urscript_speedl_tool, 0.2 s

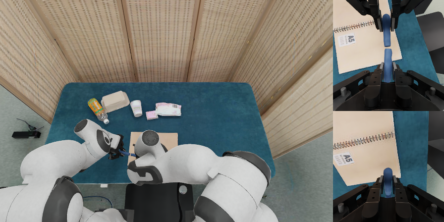R -133 1012 276, -25 97 5, -21 0 -98, 17. L -227 1022 296, 37 93 -8, -24 1 -97, 16. Camera 1121, 2 88 48, 100 -2 0

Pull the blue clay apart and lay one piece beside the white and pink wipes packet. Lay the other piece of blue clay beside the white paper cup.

speedl(in_tool([0.091, -0.055, -0.027, 0.00, 0.00, 0.00]), a=5) # right
rq_move(255) # right
speedl(in_tool([-0.053, -0.054, -0.044, 0.01, 0.00, 0.00]), a=5) # left
rq_move(255) # left
